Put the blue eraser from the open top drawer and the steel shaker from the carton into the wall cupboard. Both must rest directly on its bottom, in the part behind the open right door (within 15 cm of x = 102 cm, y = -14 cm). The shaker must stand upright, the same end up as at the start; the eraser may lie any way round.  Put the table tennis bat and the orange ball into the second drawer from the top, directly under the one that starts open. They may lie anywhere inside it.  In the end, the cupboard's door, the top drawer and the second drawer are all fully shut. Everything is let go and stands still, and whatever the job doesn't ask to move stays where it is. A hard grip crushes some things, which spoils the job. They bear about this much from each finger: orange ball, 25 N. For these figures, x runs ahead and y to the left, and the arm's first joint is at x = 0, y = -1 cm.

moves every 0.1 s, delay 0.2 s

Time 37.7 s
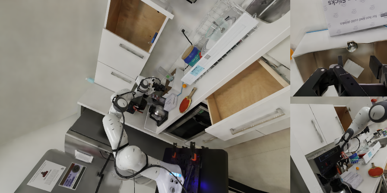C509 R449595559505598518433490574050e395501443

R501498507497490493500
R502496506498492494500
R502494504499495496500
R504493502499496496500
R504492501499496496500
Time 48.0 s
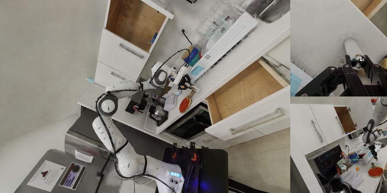C509 R493612472498600505403499478026e411486410

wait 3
R499501500
R499503500
R499503500
R499503500
R499503500
R499503500
R499503500
R499503500
R499503500
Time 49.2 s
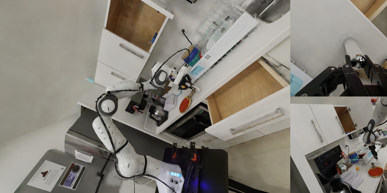C509 R494613471499600505403500478026e411486410

R499503500
R499503500
R499503500
R499503500500500500540
R499502500500500500540
R499502500500500500540
R500501500500500500534
R501499501506500502525
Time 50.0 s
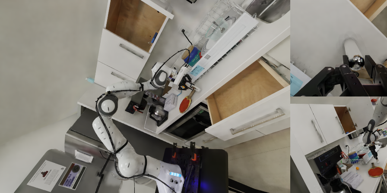C509 R493614471499600505403500478042e411486409

R501499502513500503516
R500500503520500505508
R499500502524499507500
R498500502526499507500
R498499504526498506500
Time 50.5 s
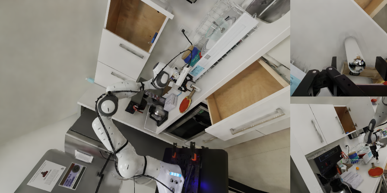C509 R494615471496598519402500480068e413486405

R498499507527498506500
R498500509527498505500
R499500510528498505500
R500500510528498505500
R500500510528498505500
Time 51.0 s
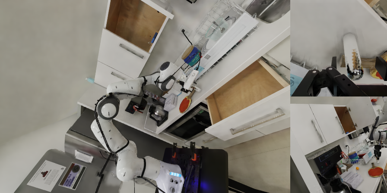C509 R493615471489587548402498480068e419488393

R499499510529498505500
R499497512530498505500
R501495513531498505500
R503494513531498505500
R506493514532498505500
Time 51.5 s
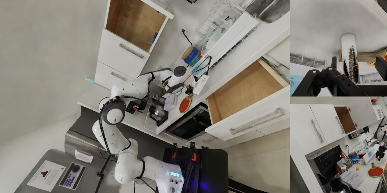C509 R491618470484568571402497480068e426495381

R508492514531499504500
R510492514530500504500
R510490514523500502500
R511489513517500500500
R510487512512500498500
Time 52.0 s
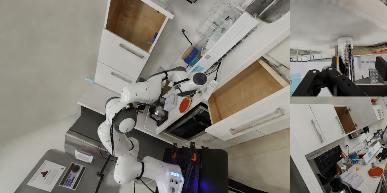C509 R490620471479545587402496479068e432506371

R509484512509500498500
R507484511508500498500
R507485509507500498500
R505489506506500498500
R503495503504500499500
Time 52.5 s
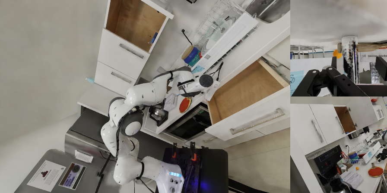C509 R492618473479539590402498479068e434510368

R501499501
hold
hold
hold
hold
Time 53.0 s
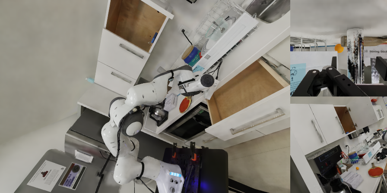C509 R493617474480536591402500479068e434511368

hold
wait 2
R500499500499499500460
R500499500499499500460
R500500500499499500460
R499501500499500500460
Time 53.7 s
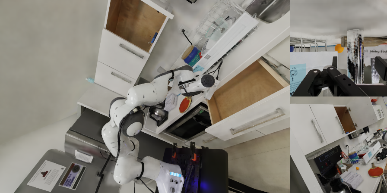C509 R493617474480535591402500479056e434511368

R498501500499499500460
R498501500499499500463
R498501500499500500472
R498501500499500500474
R498489500499500500474
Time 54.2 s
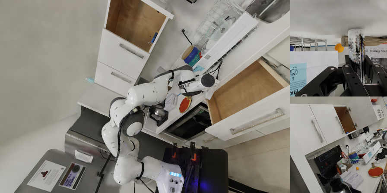C509 R493617474480535591402500479027e434510368

R498477500499500500474
R501455501499501500490
R503437502498504501490
R508426505497509501490
R510424508496514502490
R514428512494519502490
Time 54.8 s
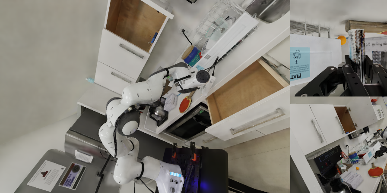C509 R496603477482535592402501480027e430504369

R518434515492522502490
R520438517491524502490
R522439517492525502490
R523440517492525502490
R524440517493525502490
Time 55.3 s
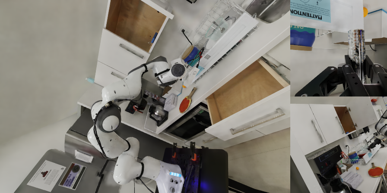C509 R506575485504538592400500505027e418488375

R524439516493525502490
R527436516495525502490
R529433515497524501490
R530431514499524501490
R530430513500523500490
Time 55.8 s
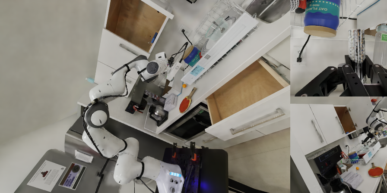C509 R515552493529545584405500532027e407478385

R531431511501522500490
R531431509501520500490
R531430507502519499490
R530429506503519499490
R530429505504518498490
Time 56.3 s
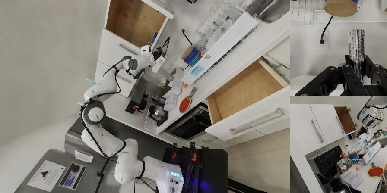C509 R524526499549545575416501554027e400474393

R529429506505518498490
R530429507506517497490
R534435512506516497490
R538442517506514497490
R541459523505511498490
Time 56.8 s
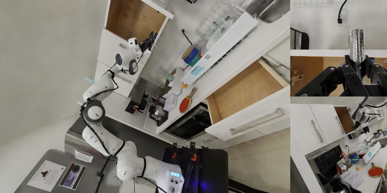C509 R533499502564541565428502569027e399475401

R545475529504508499490
R548491533503505499490
R550499536502503499490
R549504535
R545504533
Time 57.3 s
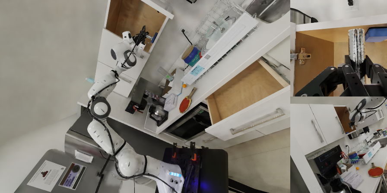C509 R544488509570538560435501576027e405482410

R539502528502501498490
R533503524502501498490
R527504519503501498490
R522504515502502498490
R519504512502502498490
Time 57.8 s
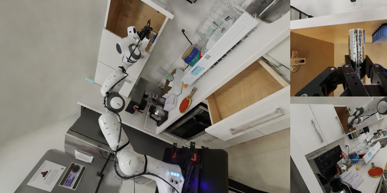C509 R555491518570538560435500576027e416496419

R516504510
R512503508
R510505505
R508507503
R506508501
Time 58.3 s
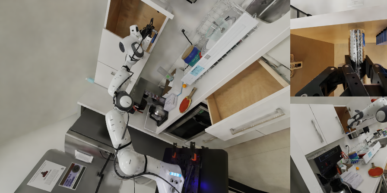C509 R559493521571537560435500576027e420505423

R505506500
R505505500
R505505500
R505505500
R505505500
R505505500
R505505500
R504505500
R503505500
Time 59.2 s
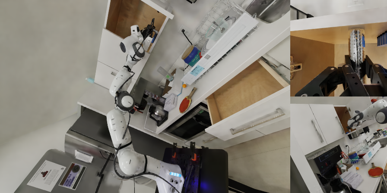C509 R560494521571536560436500576027e421507423

R502505500
R502505500
R501505500
R501505500
R501505500
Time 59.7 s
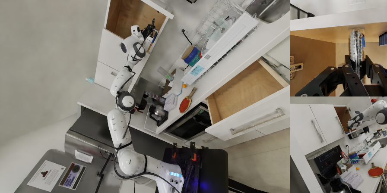C509 R560494522572535560436500577027e422508424

R500505500
R500505500
R500505500
R500505500
R500505500499499501532
R500505500499499501532
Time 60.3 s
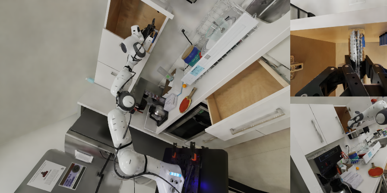C509 R561494522572535560436500577027e422508424

R500505500499499501532
R500500499500500501524
R490487491500500500515
R481478483500500500506
R472476473501500502500
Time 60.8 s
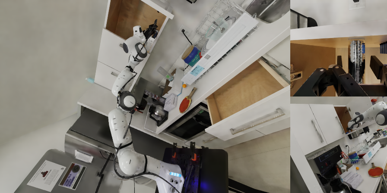C509 R561497522572536559436500577058e421507423

R464478465502500504500
R461487458505502510490
R459496453507503514490
R461505453509504517484
R463509456509504517492
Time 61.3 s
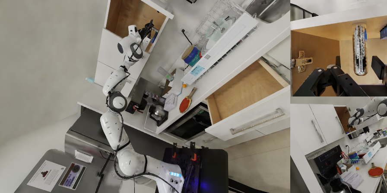C509 R556489512572536559439493579048e415494417

R467510461509504515493
R471508473506503511500
R474507479506503509492
R476505483505502509492
R478504484506502508494
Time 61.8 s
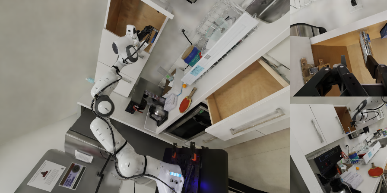C509 R550491500569542559445477581038e407482408

R480502484505502507500
R481502486505502507500
R481501487504501506500
R481501488504501506500
R481502488504501506500
